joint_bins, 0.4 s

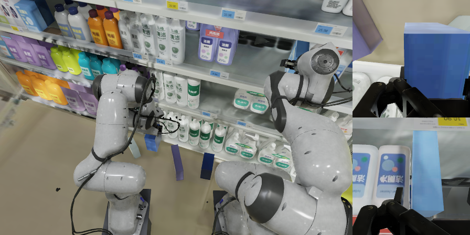R joints -9 -47 -20 -152 -17 154 0, 426 -476 910, 70 -25 -67, 32 95 -1, 89. L joints -5 49 0 -125 7 174 0, 501 200 287, 1 1 -100, 21 98 1, 68. Camera -319 -20 1559, 60 4 -80, 3 -100 -3

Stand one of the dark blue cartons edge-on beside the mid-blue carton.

154 64 108 118 146 57 65 255 108 65 128 110 103 73 80 82
